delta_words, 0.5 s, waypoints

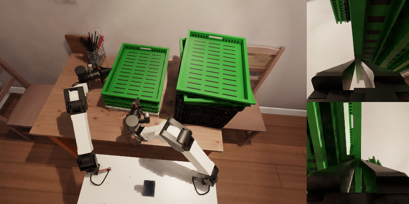R -74 828 550, 15 -2 99, -1 -100 -2, 11. L -260 840 787, 90 0 43, 2 100 -4, 11. Camera 1004, 1 84 54, 100 -2 0

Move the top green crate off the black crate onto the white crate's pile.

R right 2 down 6 away 1 tipnear 1 cw 1 close 11 L right 0 tipaway 2 tipleft 1 close 11
